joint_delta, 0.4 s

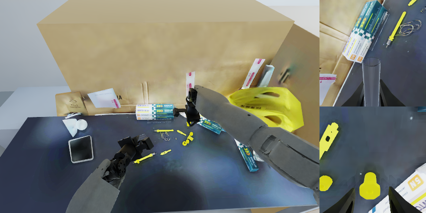R joints -55 -19 66 51 27 -26 77, 722 -119 31, 1 -1 -100, 100 4 1, 43. L joints -8 28 -18 -114 -33 25 21, 551 152 119, 85 -29 -43, -52 -47 -71, 19. Torso joints -310. Base. Camera 159 60 742, 69 0 -72, 0 -100 1

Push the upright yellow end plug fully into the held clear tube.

R501501500499499502500499 L500500500500500500500481 B500500500
